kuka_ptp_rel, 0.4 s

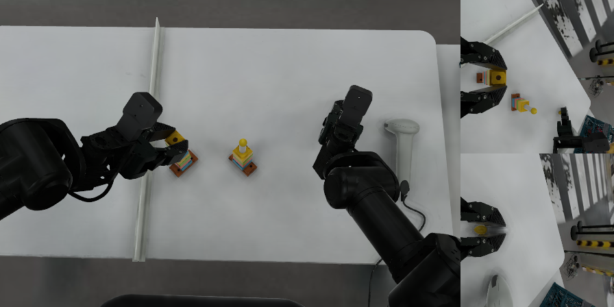R joints -41 -22 52 -52 -70 0 -40, 605 -296 20, 70 -30 -64, -40 -92 0, 13. L joints -56 55 -66 -113 69 45 13, 465 94 168, 46 -46 -76, -70 -71 1, 31. Camera 116 -23 1155, 31 1 -95, 2 -100 0

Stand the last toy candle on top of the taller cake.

R: PTP_REL {A1 -0.01, A2 0.05, A3 0.04, A4 0.17, A5 0.02, A6 -0.08, A7 0.12}
R: GRIP(2.2)
L: PTP_REL {A1 0.06, A2 0.02, A3 0.02, A4 0.02, A5 -0.02, A6 -0.03, A7 0.05}
L: GRIP(52.4)
